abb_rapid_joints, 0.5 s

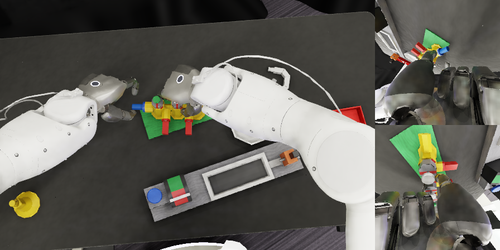R joints 100 -7 -53 64 -77 -9 7, 523 3 71, 0 0 -100, -79 -61 0, 30, tips -50 -79 199, -47 -117 198, -28 -76 99, -8 -78 92, 10 -84 81. L joints 99 -26 -54 75 -56 -16 0, 534 121 85, -3 -30 -95, 99 -12 1, 42, tips -47 74 201, -45 125 201, -19 77 101, 2 79 94, 19 86 84. Camera 241 7 956, 25 -2 -97, -10 -100 0
T_ROB_R: MoveAbsJ [99.8,-7.0,-53.0,63.8,-76.7,-8.7,6.9], vmax, fine, tool0;
T_ROB_R: g_MoveTo 29.7;
T_ROB_R: Set_thumb [-49.6,-78.7,199.0];
T_ROB_R: Set_index [-47.1,-117.3,197.7];
T_ROB_R: Set_middle [-27.8,-76.2,99.2];
T_ROB_R: Set_ring [-7.8,-78.0,92.4];
T_ROB_R: Set_little [10.2,-84.1,81.3];
T_ROB_L: MoveAbsJ [99.5,-26.4,-53.5,74.7,-56.4,-16.5,-0.3], vmax, fine, tool0;
T_ROB_L: g_MoveTo 42.3;
T_ROB_L: Set_thumb [-47.2,73.9,200.7];
T_ROB_L: Set_index [-44.7,125.1,201.0];
T_ROB_L: Set_middle [-18.6,77.5,101.1];
T_ROB_L: Set_ring [1.5,79.4,94.4];
T_ROB_L: Set_little [19.5,85.8,83.7];

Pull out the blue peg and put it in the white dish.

T_ROB_R: g_MoveTo 0.0;
T_ROB_R: Set_thumb [-49.7,-78.7,199.0];
T_ROB_L: MoveAbsJ [99.0,-25.9,-53.0,73.2,-56.0,-15.7,0.4], vmax, fine, tool0;
T_ROB_L: g_MoveTo 28.4;
T_ROB_L: Set_thumb [-45.4,77.8,199.8];
T_ROB_L: Set_index [-43.7,122.6,200.4];
